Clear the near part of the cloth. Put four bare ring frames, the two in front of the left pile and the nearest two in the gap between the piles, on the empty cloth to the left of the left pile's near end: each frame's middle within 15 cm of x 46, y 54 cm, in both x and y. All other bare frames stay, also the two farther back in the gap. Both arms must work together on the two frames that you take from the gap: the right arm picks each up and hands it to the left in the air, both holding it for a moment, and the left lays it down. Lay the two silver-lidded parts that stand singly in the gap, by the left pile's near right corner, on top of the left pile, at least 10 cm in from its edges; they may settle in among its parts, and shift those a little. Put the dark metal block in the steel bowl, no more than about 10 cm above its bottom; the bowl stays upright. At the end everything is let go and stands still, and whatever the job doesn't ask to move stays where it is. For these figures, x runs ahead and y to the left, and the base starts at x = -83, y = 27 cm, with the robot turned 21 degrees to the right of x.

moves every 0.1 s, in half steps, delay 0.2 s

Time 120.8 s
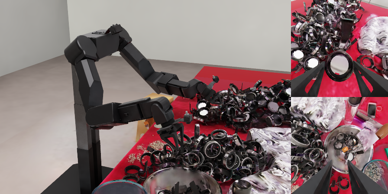C520 R534656528543587475448500414039e445642571 L601664676572563530539500408073e526642716

L497504497
L497502499
hold
hold
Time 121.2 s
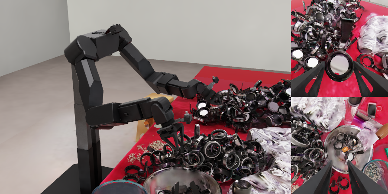C520 R534656528543587475448500414039e445642571 L601664675572563529538500408073e526642716

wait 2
L515502516502498499490e502500506
L548498557504494500490e511494522
L589496620508488503490e520486546
L621498685510482503490e529478570
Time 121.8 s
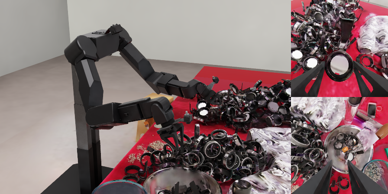C520 R533656528543587475448500414039e445642571 L602664675572563528536500407073e527642717

L632488719505478502490e533468579
L617488716498480501490e530466576
L590496688492484501490e524468566
L561500652494486500490e516476552
